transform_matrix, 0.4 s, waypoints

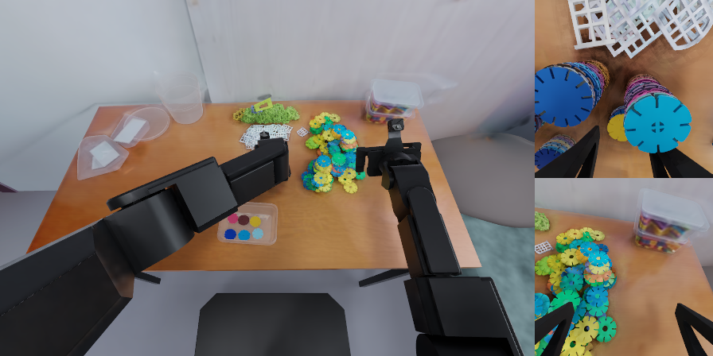R 605 -277 130, 85 -10 -52, -2 -99 17, 99. L 568 18 27, 11 2 -99, 16 -99 0, 46. Base. Camera 219 25 641, 50 0 -87, 0 -100 0
right matrix: 0.532 -0.015 0.847 0.605 0.137 -0.985 -0.104 -0.277 0.836 0.171 -0.522 0.130; gripper: 0.099
left matrix: 0.981 0.159 0.114 0.568 0.158 -0.987 0.020 0.018 0.116 -0.002 -0.993 0.027; gripper: 0.046
base: 0.000 0.000 0.000

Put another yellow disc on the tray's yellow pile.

right matrix: 0.532 -0.015 0.846 0.605 0.136 -0.985 -0.103 -0.278 0.836 0.170 -0.522 0.130
left gripper: 0.041
